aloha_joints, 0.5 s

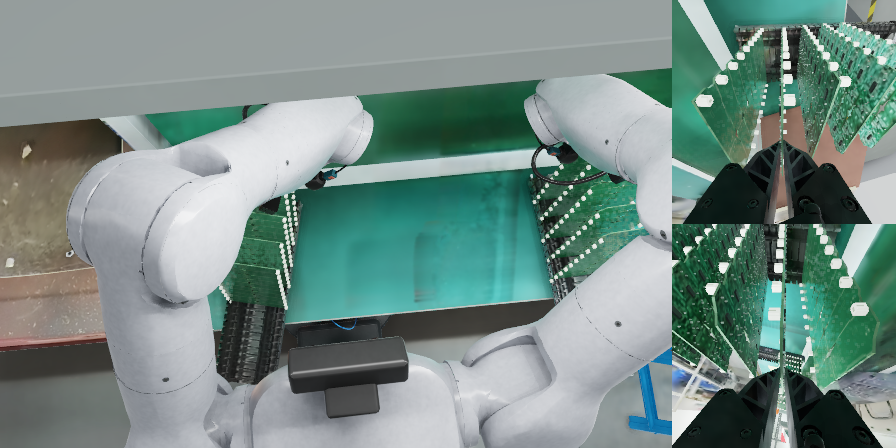R joints -127 60 81 -103 23 26 56, 335 -522 289, -10 -70 -71, 98 3 -18, 2. L joints 132 98 -121 -98 -62 37 -65, 350 126 290, -3 53 -84, -95 24 19, 2. Camera 97 8 1117, 21 -2 -98, -11 -99 0
[2.295, 1.719, -2.111, -1.715, -1.088, 0.647, -1.134, 0.02, -2.209, 1.055, 1.415, -1.791, 0.399, 0.448, 0.976, 0.02]

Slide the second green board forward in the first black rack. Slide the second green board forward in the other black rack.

[2.303, 1.718, -2.111, -1.716, -1.090, 0.651, -1.126, 0.00, -2.202, 1.054, 1.412, -1.795, 0.398, 0.439, 0.977, 0.00]
